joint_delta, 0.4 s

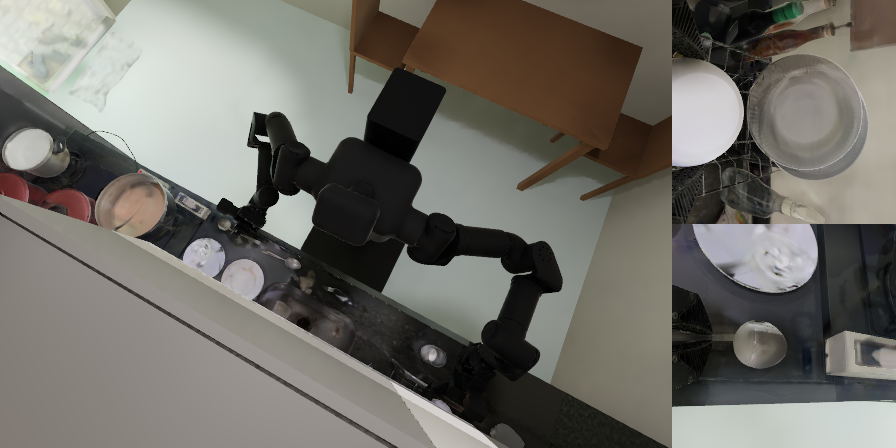R joints 48 -40 -4 -135 -92 -30 -76, 220 -453 50, 25 -46 -85, -97 -10 -24, 7. L joints 54 60 67 -125 85 44 9, 447 499 302, 84 0 -54, 0 -100 0, 90. Camera 280 71 1357, -22 -12 -97, -47 88 0

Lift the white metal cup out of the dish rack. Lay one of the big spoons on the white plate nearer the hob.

R499500499497502497497493 L497502505498503502502460
